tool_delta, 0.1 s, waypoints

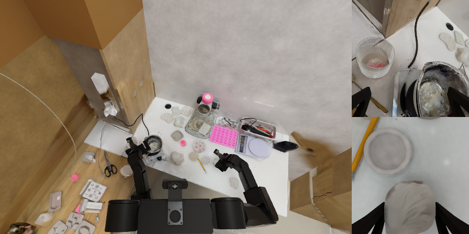R 301 1231 472, -32 91 28, 65 -1 76, 61. L -225 1120 546, -1 61 79, 88 -37 30, 99. Camera 1268, 1 82 57, 100 -1 0

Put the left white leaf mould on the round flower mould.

R500504494498500500486 L498500500
